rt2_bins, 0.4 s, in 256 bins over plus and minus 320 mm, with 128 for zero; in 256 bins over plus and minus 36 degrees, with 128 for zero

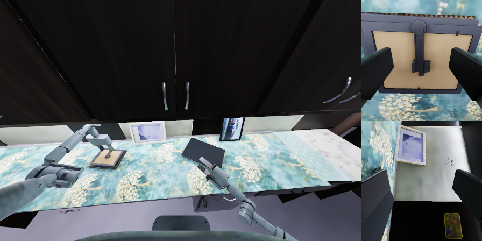R 462 -133 201, 71 70 0, 0 0 100, 88. L 637 644 102, 0 0 -100, -5 -100 0, 76. Base. Camera 120 1 857, 77 0 -64, 0 -100 0

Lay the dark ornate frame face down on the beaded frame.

0 128 128 128 128 128 128 0 126 128 137 128 128 128 0 128 128 128
